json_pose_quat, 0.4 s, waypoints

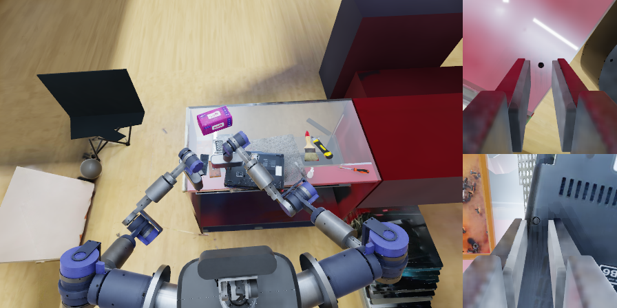R 598 -8 51, 24 0 -97, 1 -100 0, 13. L 523 171 27, 0 -1 -100, -87 -50 1, 13. Camera -119 6 1342, 53 -2 -85, -8 -100 -2
{"right": {"position": [0.598, -0.008, 0.051], "rotation": [0.001, -0.993, -0.006, -0.122], "gripper": 0.013}, "left": {"position": [0.523, 0.171, 0.027], "rotation": [0.004, 0.866, -0.501, 0.001], "gripper": 0.013}}

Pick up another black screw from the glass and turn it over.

{"right": {"rotation": [0.001, -0.992, -0.006, -0.122]}, "left": {"position": [0.524, 0.171, 0.024], "rotation": [0.005, 0.865, -0.502, 0.000], "gripper": 0.012}}
